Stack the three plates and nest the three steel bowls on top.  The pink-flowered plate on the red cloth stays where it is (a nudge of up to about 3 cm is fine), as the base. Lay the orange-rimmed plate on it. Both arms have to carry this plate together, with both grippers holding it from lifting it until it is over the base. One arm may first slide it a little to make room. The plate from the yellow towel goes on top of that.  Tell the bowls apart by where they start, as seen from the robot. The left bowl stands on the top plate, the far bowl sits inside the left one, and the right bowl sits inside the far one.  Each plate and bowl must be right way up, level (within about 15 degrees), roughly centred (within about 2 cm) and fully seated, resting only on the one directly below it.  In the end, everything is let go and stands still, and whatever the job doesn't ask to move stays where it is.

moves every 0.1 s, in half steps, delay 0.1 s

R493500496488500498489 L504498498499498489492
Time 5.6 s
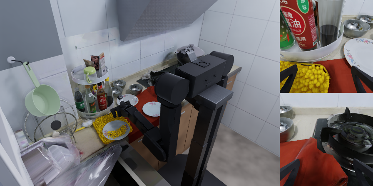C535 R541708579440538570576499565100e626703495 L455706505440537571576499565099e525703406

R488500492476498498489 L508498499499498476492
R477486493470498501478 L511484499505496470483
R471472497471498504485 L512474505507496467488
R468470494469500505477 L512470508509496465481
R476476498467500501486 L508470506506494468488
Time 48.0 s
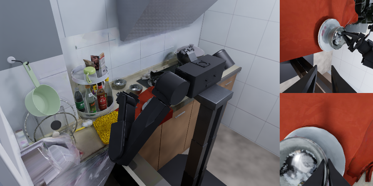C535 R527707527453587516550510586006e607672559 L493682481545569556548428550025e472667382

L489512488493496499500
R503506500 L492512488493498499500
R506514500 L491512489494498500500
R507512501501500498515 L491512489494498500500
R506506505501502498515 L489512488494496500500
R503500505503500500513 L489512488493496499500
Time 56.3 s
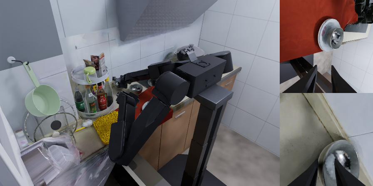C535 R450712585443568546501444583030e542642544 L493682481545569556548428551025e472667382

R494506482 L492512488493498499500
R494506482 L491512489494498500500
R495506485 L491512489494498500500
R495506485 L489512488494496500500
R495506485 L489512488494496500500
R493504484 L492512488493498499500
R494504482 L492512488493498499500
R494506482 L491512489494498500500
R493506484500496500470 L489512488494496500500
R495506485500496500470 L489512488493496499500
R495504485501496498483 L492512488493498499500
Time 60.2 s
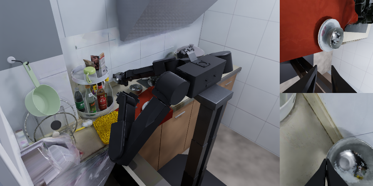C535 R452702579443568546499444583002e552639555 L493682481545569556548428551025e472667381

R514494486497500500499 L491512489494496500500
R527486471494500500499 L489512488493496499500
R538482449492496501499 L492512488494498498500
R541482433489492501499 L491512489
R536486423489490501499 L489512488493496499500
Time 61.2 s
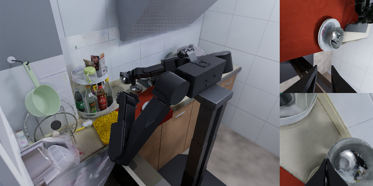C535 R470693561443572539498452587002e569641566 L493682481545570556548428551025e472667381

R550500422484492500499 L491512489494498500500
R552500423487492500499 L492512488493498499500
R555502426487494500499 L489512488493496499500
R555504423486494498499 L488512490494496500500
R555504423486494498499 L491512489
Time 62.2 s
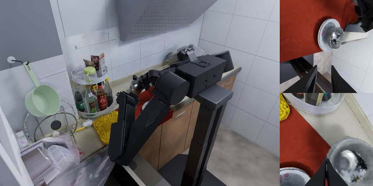C535 R493687533441577524495467594002e583652567 L493682481545570556548428551025e472667381

R559510424487494497499 L491512489
R561512426488494498499 L491512489
R560514423490492497499 L491512489494498500500
R563520423487492494499e502520488 L491512489494498500500
R560520423488492495499e496518489 L491512489493498499500
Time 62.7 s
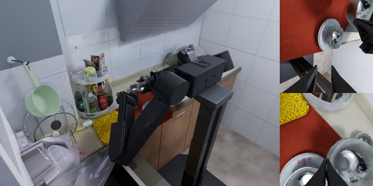C535 R505686519440578517495475597002e585657566 L493682481545569556548428550025e472667381

R562518424491492495499 L489512488493496499500
R558524426488492495499 L489512488494496500500
R553532425485492496499 L491512489494498500500
R546530437488494495499e493524484 L491512489493498499500
R530520455491494495499e482502493 L489512488493496499500
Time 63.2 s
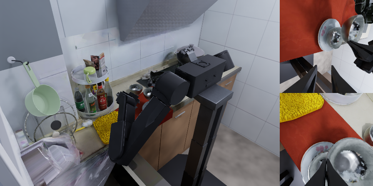C535 R517690507441580511494481598002e586661563 L493682481545569556548428550025e472667381

R520524464495492496499 L489512488494496500500
R508520475 L491512489
R512530473498496496499 L491512489494498500500
R511526478e485502493 L492512488494498498500
R509530477497496495499e484500494 L491512489493498499500
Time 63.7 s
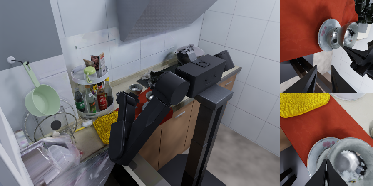C535 R519693504440580510493483598002e585662563 L493682481545569556548428550025e472667381

R505528478498494496499 L489512488493496499500
R498520487 L489512488494496500500
R501526490 L489512488494496500500
R505530488e488500495 L492512488493498499500
R508530488500498494499e487498497 L492512488493498499500
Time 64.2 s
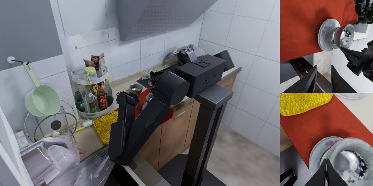C535 R520696503440579508492484598002e585662562 L493682481545569556548428551025e472667381

R505522488501496496499 L491512489494498500500
R495508493 L489512488494496500500
R498508493 L489512488494496500500
R498508493 L492512488493498499500
R500508494 L492512488493498499500
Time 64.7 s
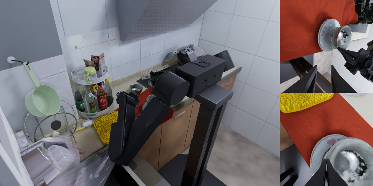C535 R520698502440580508491483598002e584662562 L493682481545570556548428551025e472667381

R498508493 L491512489494498500500
R500508494 L489512488494496500500
R500508494 L489512488493496499500
R500508494 L492512488493498499500
R500508494 L491512489494498500500
R500508494 L491512489494498500500
R500506494 L489512488494496500500
R498504493 L489512488494496500500
R498502493 L492512488493498499500
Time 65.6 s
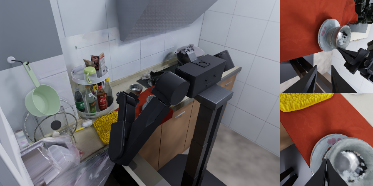C535 R520699502441580508490483598002e584662562 L493682481545569556548428550025e472667381

R500502494 L492512488493498499500
R500502497 L491512489494498500500
R500502497 L489512488494496500500
R506506500499500502499 L489512488493496499500
R509510502499500504499 L492512488493498499500
R517516504497500503499 L491512489494498500500
R522518505 L491512489494498500500
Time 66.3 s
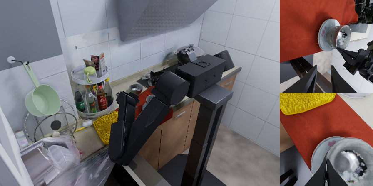C535 R519698502437577507490483598002e584662562 L493682481545569556548428551025e472667381

R521522500 L489512488494496500500
R515522495 L489512488493496499500
R515524495 L492512488493498499500
R515528497 L491512489494498500500
R516524500497502495519 L491512489494498500500
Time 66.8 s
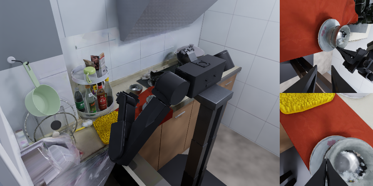C535 R520700503437577507490483598002e587663563 L493682481545569556548428551025e472667381

R516518500498502496519 L489512488493496499500
R516514500498502496515 L489512488493496499500
R514514499 L489510488494498500500
R514514499 L491510489
R514514499 L491512489494498500500
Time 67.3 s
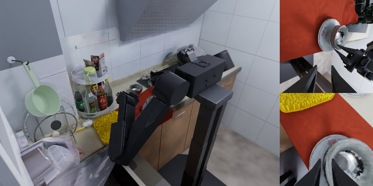C535 R520701503437577507490483598020e587663562 L493682481545570556548428550025e472667381

R514514499 L491512489493496499500
R514514499 L489512488493496499500
R511512499 L491510489
R506506500 L491510489
R503504500 L491510489
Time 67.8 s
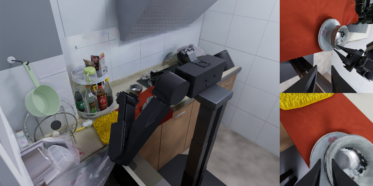C535 R522702503438578506490484598020e589664562 L493682481545570556548428551025e472667381

L491512489
L491510489
L491510489
L491510489
L491512489
L491512489
L492510491
L494510492
L494510492
L494510492
L494510492
L494510492
L495510493
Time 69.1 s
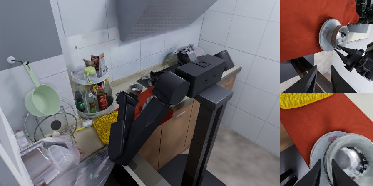C535 R522703503438578506490484598020e589664562 L493682480544570556548429552025e472667381

L497508495
L497504497
L497504497
L496504499
L496504499
L496504499
L496504499
L496504499
L496504499
L497504500
hold
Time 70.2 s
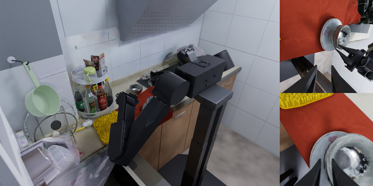C535 R522703503438578506490484598020e589664562 L492683480544571555547430553025e472666381

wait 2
R500496500
R500492500
R498492499
R498492499
R497492497
R497490497
R497492497
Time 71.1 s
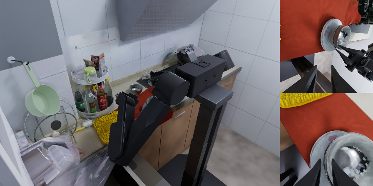C535 R522703503439579507490484598020e589664562 L492683480544571555547430553025e472666381

R496490499
R496490499
R496492499
R496492499
R496492499
R497490497
R497490497
R496492499
R496492499
R496492499
R496492499
R496492499
R496492499
R497494497
R498494499499500502493
R498494499500500503493
R500496497500500500495
R500496497
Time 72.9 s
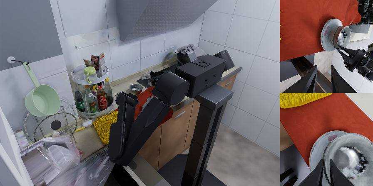C535 R522703503439579507491484598012e589664562 L492683480544571555547430553025e472666381

R500496497
R497496497
R497496497499498502488
R498496496499498502488
R501498498500500500495
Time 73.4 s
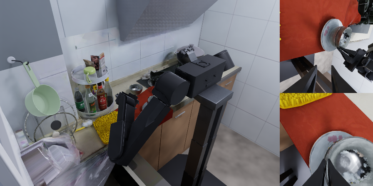C535 R522703503439579507491484598006e589664562 L492683480544571555547430553025e472666381

R500496497500500500495
R500496497500498500495
R498482496
R498468499
R490460499500506506495
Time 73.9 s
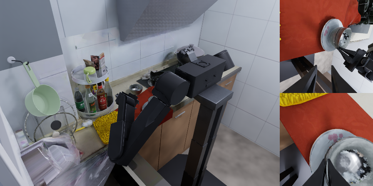C535 R524702503441581507491485598006e587664562 L492683480544571555547430553025e472666381

R483462499500514506495
R479480490499522504495
R474486494500530506495
R482508493500524500495e448514469
R487520491500516497495e464510477
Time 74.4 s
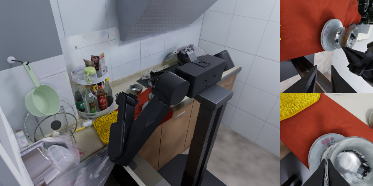C535 R520696504441578520513485598006e580666558 L492683480544571555547430553025e472666381

R495526496501506498495
R493522496e509520489
R496518499e519524490
R503516500
R503516505
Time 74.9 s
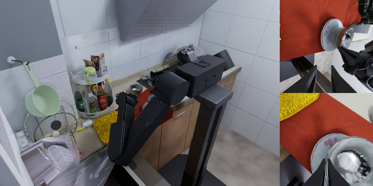C535 R519700502441578521515484598006e578668555 L492683480544571555547430553025e472666381

R501518508
R503522505
R503522505
R503516505
R502510504
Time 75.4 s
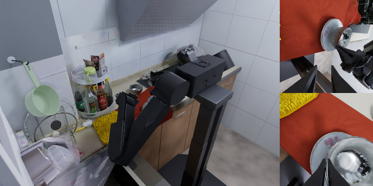C535 R519703503441578522515484598006e579670555 L492683480544571555547430553025e472666381

R502508504
R502506504
R502506504
R502506504
R502506504
R502506504
R502506504
R502504501
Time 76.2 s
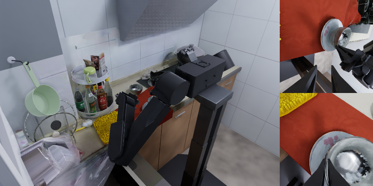C535 R519703503441578522515484598006e579670554 L492683480544571555547430553025e472666381

hold
R500500500500502500515
R500500500500502500515
R498500499500500500514
hold
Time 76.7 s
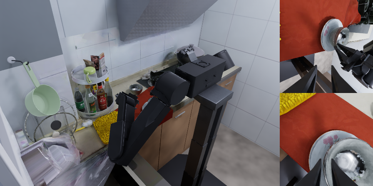C535 R519704503442578522516484597020e580670554 L492683480544571555547430553025e472666381

hold
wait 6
R508480496
R516460493
R504434511495502503500
R488414532492504504500e380334545
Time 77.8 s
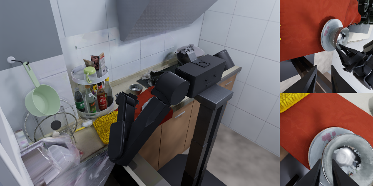C535 R523701504446582521522490597020e579666557 L492683480544571555547430553025e472666381

R466426558503500505506e462386551
R471462556500498506506
R494506569488510495500
R497500553493508499500
R483488554496508505500
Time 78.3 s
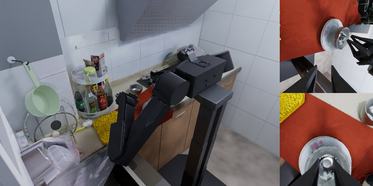C535 R517692518446581520524492597025e580653566 L492683480544571555547430553025e472666381

R480500557496506499500
R481506584496514499500
R488504563500510500500
R489506556496510499500
R483508557491508498500
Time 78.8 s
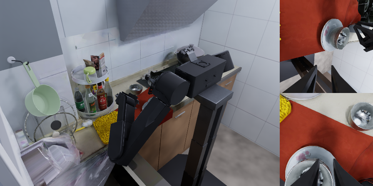C535 R512692529446583517526497597025e591653569 L492683480544571555547430553025e472666381

R480506585496514499500
R491506563498512499500
R490508558497510497500
R484510560494506498500
R480510585496512499500
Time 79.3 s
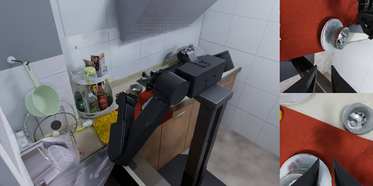C535 R507694542448584516531502595025e596652570 L492683480544571555547430553025e472666381

R492508564497512497500
R491508560497510497500
R482508561494508498500
R479508587496514499500
R488502563498510499500e506500500
